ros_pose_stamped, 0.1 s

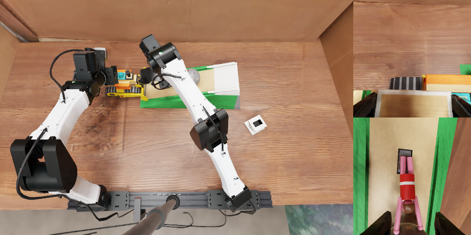R 466 -4 142, 33 -7 -94, 93 17 32, 36. L 493 242 155, 71 -2 -71, -2 -100 1, 63. Camera 53 -33 850, 33 0 -95, -1 -100 0
right_pose: {position: {x: 0.4659, y: -0.0040, z: 0.1422}, orientation: {x: 0.640, y: 0.749, z: 0.083, w: 0.150}}
right_gripper: {position: 0.0359}
left_pose: {position: {x: 0.4927, y: 0.2416, z: 0.1550}, orientation: {x: 0.924, y: -0.006, z: 0.383, w: 0.009}}
left_gripper: {position: 0.0632}

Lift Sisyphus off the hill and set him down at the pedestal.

right_pose: {position: {x: 0.4652, y: 0.0014, z: 0.1289}, orientation: {x: 0.625, y: 0.762, z: 0.073, w: 0.153}}
left_pose: {position: {x: 0.4927, y: 0.2416, z: 0.1550}, orientation: {x: 0.923, y: -0.005, z: 0.384, w: 0.009}}
left_gripper: {position: 0.0217}
